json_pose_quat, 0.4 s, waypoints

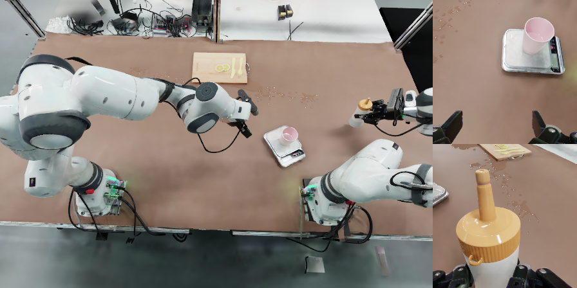R 372 -714 137, 38 63 -68, 88 -46 7, 43. L 233 -137 194, 16 -45 -88, -87 -49 9, 85. Camera -231 -16 1026, 41 0 -91, 3 -100 2
{"right": {"position": [0.372, -0.714, 0.137], "rotation": [0.180, -0.777, -0.485, -0.359], "gripper": 0.043}, "left": {"position": [0.233, -0.137, 0.194], "rotation": [0.159, 0.844, -0.478, 0.186], "gripper": 0.085}}

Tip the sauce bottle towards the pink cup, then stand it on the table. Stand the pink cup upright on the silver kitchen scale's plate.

{"right": {"position": [0.412, -0.772, 0.123], "rotation": [0.229, -0.767, -0.380, -0.463], "gripper": 0.003}, "left": {"rotation": [0.162, 0.843, -0.478, 0.184]}}
